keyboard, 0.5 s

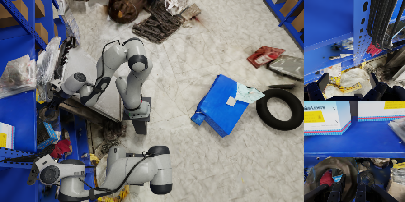R -674 1065 413, -77 58 -28, -32 4 95, 27. L -558 1063 16, -44 89 5, 8 -2 100, 87. Camera 1443, 0 92 39, 100 0 0

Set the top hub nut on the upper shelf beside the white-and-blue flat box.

R> a71 r7 s59 i5 q3 l10 x27
